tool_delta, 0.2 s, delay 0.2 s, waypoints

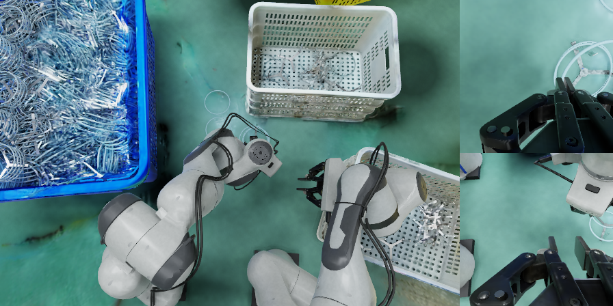R 200 1003 115, -64 76 10, 15 -1 99, 27. L 63 1223 261, -1 98 21, -4 -21 98, 4. Camera 1317, -2 98 21, 100 2 0

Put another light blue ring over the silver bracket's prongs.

R500500500500500500499 L489508515498498508496
